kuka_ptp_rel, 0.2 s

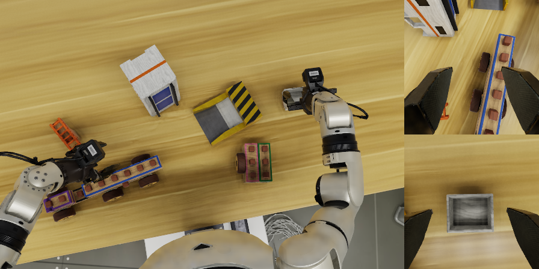R joints -30 -43 8 32 37 57 8, 347 -307 77, 51 -3 -86, -5 -100 0, 79. L joints -46 90 -72 -12 -56 12 -36, 261 171 162, 28 -57 -77, -91 -43 -1, 51. Camera 126 -11 894, 19 -4 -98, -18 -98 0

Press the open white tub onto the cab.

R: PTP_REL {A1 -0.99, A2 2.05, A3 2.12, A4 6.69, A5 -1.90, A6 -5.90, A7 1.92}
R: GRIP(79.9)
L: GRIP(51.3)
